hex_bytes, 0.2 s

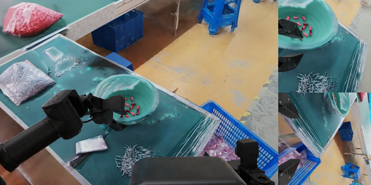R 275 748 389, -14 60 79, 99 2 16, 108. L -82 774 551, 44 82 35, 1 39 -92, 45. Camera 862, -1 74 67, 100 2 0

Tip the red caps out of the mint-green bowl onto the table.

80080080080080080000080380784E80080080094F
